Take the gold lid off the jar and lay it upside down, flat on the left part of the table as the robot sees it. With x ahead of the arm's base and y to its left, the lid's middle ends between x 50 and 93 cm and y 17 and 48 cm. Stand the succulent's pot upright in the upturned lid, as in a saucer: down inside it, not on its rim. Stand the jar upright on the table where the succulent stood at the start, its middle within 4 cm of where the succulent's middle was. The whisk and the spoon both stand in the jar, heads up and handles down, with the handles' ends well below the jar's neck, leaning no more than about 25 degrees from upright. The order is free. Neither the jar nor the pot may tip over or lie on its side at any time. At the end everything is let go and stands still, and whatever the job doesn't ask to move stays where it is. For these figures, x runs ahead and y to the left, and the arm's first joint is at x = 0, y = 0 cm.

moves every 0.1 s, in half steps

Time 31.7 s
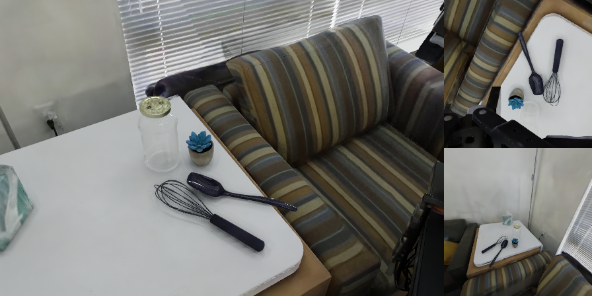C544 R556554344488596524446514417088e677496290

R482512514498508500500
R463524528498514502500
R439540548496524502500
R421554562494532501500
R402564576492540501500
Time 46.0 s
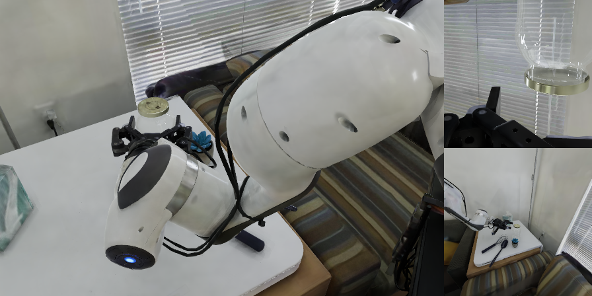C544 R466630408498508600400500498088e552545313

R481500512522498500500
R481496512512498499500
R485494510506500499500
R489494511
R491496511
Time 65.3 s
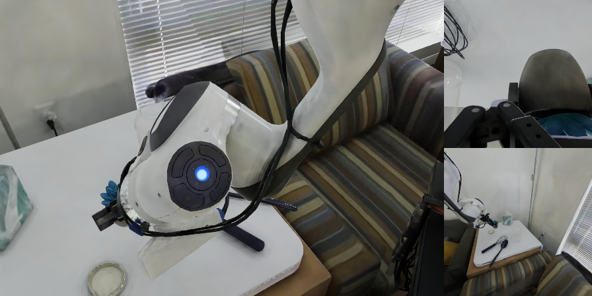C544 R454641355457576548424498435061e566516336

R435518391508500499490
R448536418508502499490
R458550441506502499490
R471566471506502501490
R481576490506502501490
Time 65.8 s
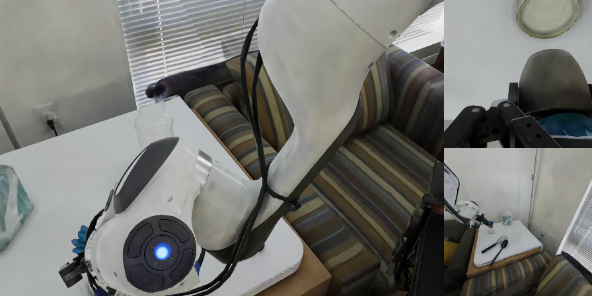C544 R446650339457576548425499434061e560525330

R488570503508504501490
R489558509508502503490
R487530509510502505490
R487506507509502507490
R487490505509502507490
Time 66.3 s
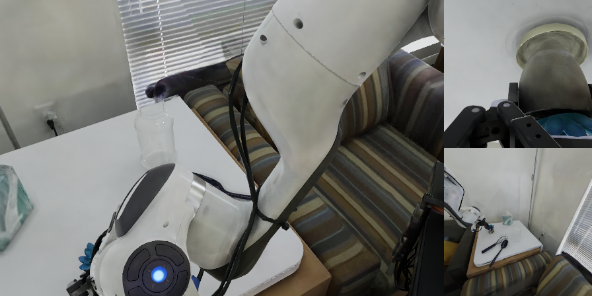C544 R446661339459578547424500434061e556533331

R489484505509502507490
R491484505509502507490
R493486505509502507490
R498488504510502505490
R500490502506502503490
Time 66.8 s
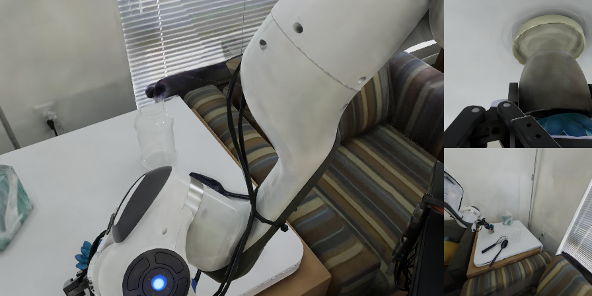C544 R445660339457575550424500435061e556534329

R502492502
R502492504
R503494506
R504494504
R504496500
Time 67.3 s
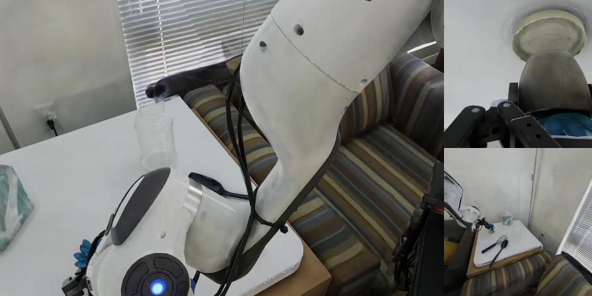C544 R444659340457574551424500435061e556534328

R504498498
R506500499
R506502499
R506502499
R506502499
R504500498
hold
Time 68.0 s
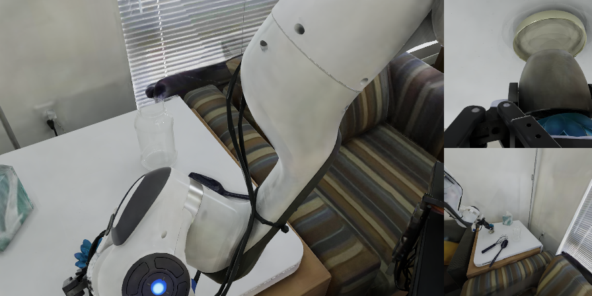C544 R444659340457574551424500435061e556533328

hold
hold
hold
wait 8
R504510496
R509518491
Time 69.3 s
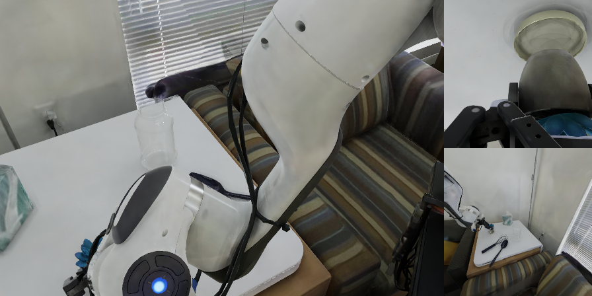C544 R445659340457575551424500435061e556533329

R509522491
R505524492
R498526496
R494528497
R492532497
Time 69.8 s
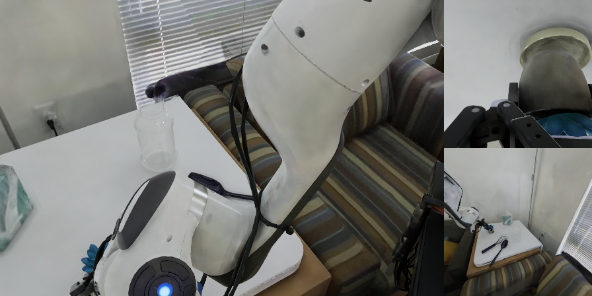C544 R447662339458576550424502435061e556533329

R490532497
R486526499
R484520498501500506490
R480514500501500506490
R480512500501500506490
